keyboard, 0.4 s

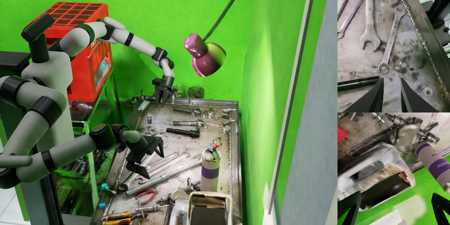R -48 840 992, 47 88 7, 48 -33 81, 89. L -39 935 1537, -29 80 -53, -87 0 49, 21. Camera 1077, 0 54 84, 100 0 0

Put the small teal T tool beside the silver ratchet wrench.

R> a3 f44 w34 e1 j5
